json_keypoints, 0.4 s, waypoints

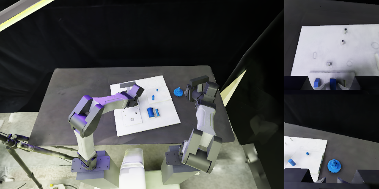R 325 -311 140, 87 23 -42, 26 -97 0, 26. L 346 33 28, 66 12 -74, 15 -99 -3, 26. Camera -196 -26 926, 56 -2 -83, -6 -100 -2
{"right": {"points": [219.8, -338.7, 190.9, 318.8, -288.4, 139.9, 330.8, -333.2, 140.0]}, "left": {"points": [265.8, 18.1, 116.9, 349.0, 9.9, 27.8, 342.1, 55.6, 29.2]}}

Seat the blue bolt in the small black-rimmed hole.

{"right": {"points": [219.7, -338.7, 190.8, 318.6, -288.3, 139.8, 330.6, -333.1, 139.8]}, "left": {"points": [265.2, 15.1, 128.7, 352.2, 6.2, 43.4, 344.9, 51.5, 43.6]}}
